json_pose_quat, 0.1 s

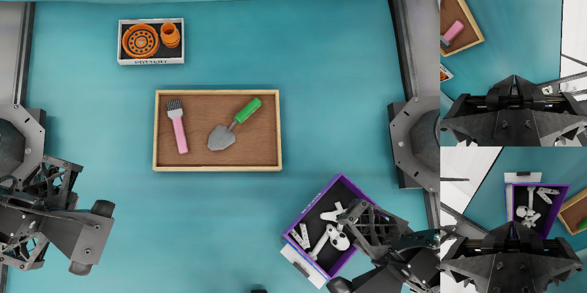R -186 -245 130, -2 0 -100, 72 70 -1, 3. L -125 246 154, 0 -1 -100, -94 33 -1, 1. Camera -128 -3 673, 20 0 -98, -2 -100 0
{"right": {"position": [-0.186, -0.245, 0.130], "rotation": [0.012, -0.390, -0.921, 0.003], "gripper": 0.003}, "left": {"position": [-0.125, 0.246, 0.154], "rotation": [0.001, 0.579, -0.815, 0.005], "gripper": 0.001}}

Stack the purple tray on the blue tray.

{"right": {"position": [-0.190, -0.246, 0.122], "rotation": [0.007, -0.387, -0.922, 0.005], "gripper": 0.000}, "left": {"gripper": 0.002}}
